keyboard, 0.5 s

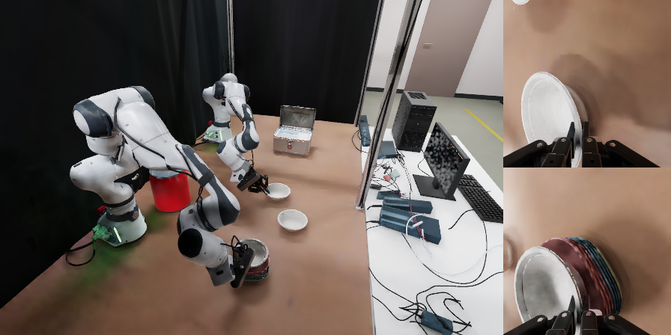R -37 791 641, 34 82 46, -44 58 -69, 8. L 80 836 1141, 63 78 2, -77 63 -6, 9. Camera 875, 0 51 86, 100 0 0

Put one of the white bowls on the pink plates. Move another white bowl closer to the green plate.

R> d1 z6 L> a2 r1 w1 z6
